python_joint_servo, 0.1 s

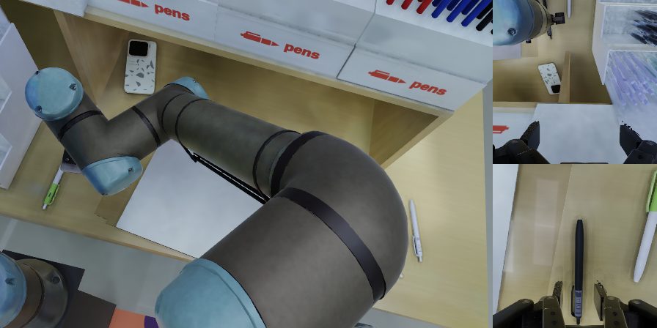R joints 143 -61 102 -138 -98 47, 329 251 37, 18 1 -98, -7 100 0, 37. L joints 73 -126 112 -104 -82 -14, 382 348 423, 48 -1 -88, 4 100 0, 87. Camera 0 0 866, 40 -7 -91, 17 -97 15
right.servo_j([2.488, -1.060, 1.772, -2.411, -1.715, 0.819])
right.gripper.move(0.037)
left.servo_j([1.273, -2.193, 1.953, -1.823, -1.431, -0.253])
left.gripper.move(0.087)

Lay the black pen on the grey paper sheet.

right.servo_j([2.474, -1.049, 1.768, -2.380, -1.669, 0.810])
